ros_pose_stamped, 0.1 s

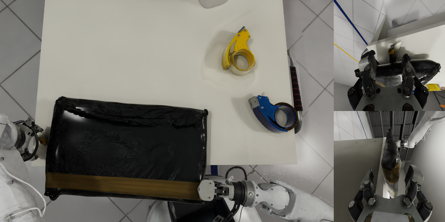R 247 53 25, 44 90 3, 0 -3 100, 92. L 544 456 49, -2 -3 -100, 81 -59 0, 67. Camera 381 164 864, 14 -13 -98, -35 -94 7
right_pose: {position: {x: 0.2474, y: 0.0530, z: 0.0252}, orientation: {x: 0.159, y: 0.677, z: 0.701, w: 0.157}}
right_gripper: {position: 0.0918}
left_pose: {position: {x: 0.5444, y: 0.4564, z: 0.0492}, orientation: {x: 0.891, y: 0.454, z: -0.014, w: 0.010}}
left_gripper: {position: 0.0667}

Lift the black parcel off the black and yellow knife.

right_pose: {position: {x: 0.2561, y: 0.0724, z: 0.0280}, orientation: {x: 0.154, y: 0.677, z: 0.703, w: 0.156}}
right_gripper: {position: 0.0509}
left_pose: {position: {x: 0.5444, y: 0.4567, z: 0.0490}, orientation: {x: 0.891, y: 0.454, z: -0.013, w: 0.010}}
left_gripper: {position: 0.0661}
